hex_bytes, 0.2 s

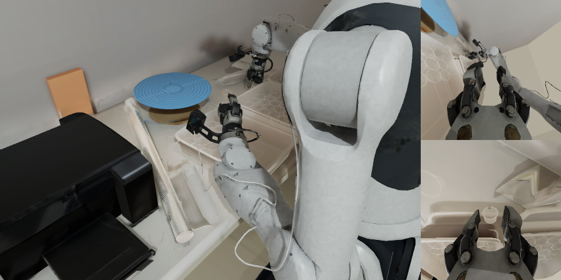R 184 619 1258, -15 97 19, 64 -5 77, 48. L 58 460 814, -1 -22 97, 23 -95 -21, 27. Camera 664, 0 59 80, 100 0 0

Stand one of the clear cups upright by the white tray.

7D48028557E37C77FD9B2800800800800800800C94
